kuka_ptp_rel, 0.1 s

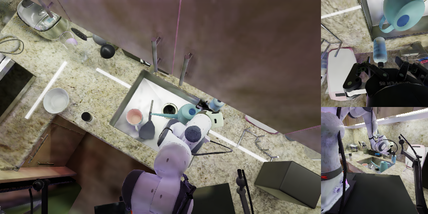R joints -18 45 -16 -113 19 196 3, 585 -453 132, 42 -50 -76, 77 64 1, 87. Camera 344 -139 1372, 23 -3 -97, -17 -99 0

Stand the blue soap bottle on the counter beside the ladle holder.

PTP_REL {A1 -0.55, A2 1.19, A3 0.15, A4 1.81, A5 -0.21, A6 -0.64, A7 0.06}
